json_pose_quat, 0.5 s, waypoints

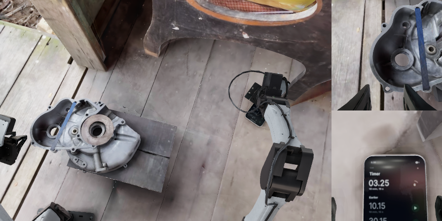R 506 -393 47, 44 -26 -86, -54 -84 -2, 97. L 233 419 247, 64 -14 -75, -22 -98 0, 35. Camera 62 -40 1057, 34 3 -94, 9 -100 0
{"right": {"position": [0.506, -0.393, 0.047], "rotation": [0.066, 0.924, -0.274, 0.259], "gripper": 0.097}, "left": {"position": [0.233, 0.419, 0.247], "rotation": [0.038, 0.931, -0.103, 0.349], "gripper": 0.035}}

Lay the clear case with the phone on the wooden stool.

{"right": {"position": [0.498, -0.396, 0.036], "rotation": [0.068, 0.930, -0.277, 0.233], "gripper": 0.098}, "left": {"rotation": [0.038, 0.931, -0.102, 0.348]}}
